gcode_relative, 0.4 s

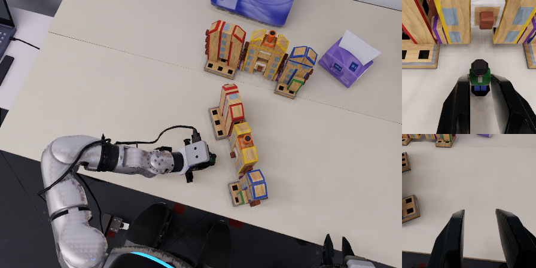R 236 -302 143, 87 24 -43, 25 -97 -2, 30. L 303 31 53, 51 -62 -60, -78 -62 -1, 19. Camera 137 -22 857, 26 12 -96, 43 -90 0

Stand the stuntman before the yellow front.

T1 G91 G1 X0.0 Y0.0 Z0.0 A0.0 B0.0 C0.0 S31.1
T2 G91 G1 X-1.4 Y-6.0 Z-9.3 A-3.8 B-1.5 C0.6 S0.0
